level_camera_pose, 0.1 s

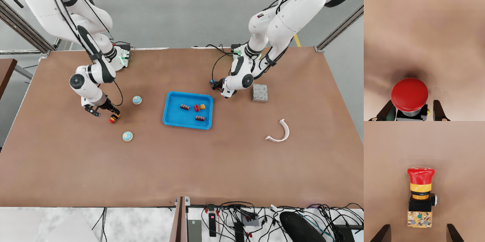R -473 884 377, 1 100 0, -87 1 48, 67. L 238 920 610, -28 83 49, -85 3 -53, 48. Camera 948, -1 94 33, 100 1 0
R382721344501600500413501548067 L559730402472583549415503447048

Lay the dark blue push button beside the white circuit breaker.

R381722343501600500412500548067 L557731402471582549414500448065
